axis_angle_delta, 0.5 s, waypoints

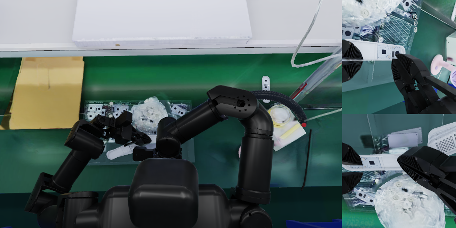R 314 -10 109, 55 -2 -84, 84 0 55, 11. L 311 79 85, -13 -77 -62, -98 0 20, 1. Camera 18 -12 1161, 36 -1 -93, -2 -100 1

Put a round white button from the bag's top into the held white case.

right position: 2.8 0.8 0.1; rotation: 0.62 0.72 -0.32 14.0; gripper: 3.5
left position: -0.1 0.0 -0.2; rotation: 0.01 -1.00 0.01 9.7; gripper: 0.0
